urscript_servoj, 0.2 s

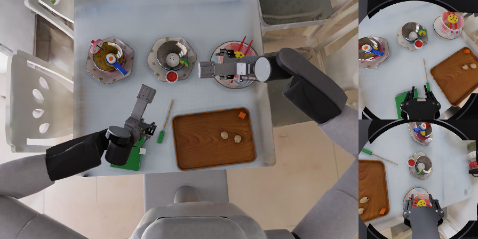R joints 72 52 -75 -101 12 39 53, 504 -125 198, 39 33 -86, 92 -4 40, 54. L joints -81 60 107 -130 -121 31 52, 337 131 108, 33 -19 -92, -46 -89 2, 33. Camera 201 25 1012, 15 -1 -99, -6 -100 0
servoj([1.2613, 0.9089, -1.3069, -1.7624, 0.2014, 0.6798, 0.9251]) # right
rq_move(61) # right
servoj([-1.4214, 1.0520, 1.8700, -2.2706, -2.1083, 0.5344, 0.9039]) # left
rq_move(135) # left

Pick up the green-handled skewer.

servoj([1.1523, 1.0260, -1.1855, -1.7414, 0.4002, 0.6732, 0.8489]) # right
rq_move(60) # right
servoj([-1.3270, 0.8746, 1.8986, -2.2762, -2.2280, 0.3475, 1.1264]) # left
rq_move(138) # left
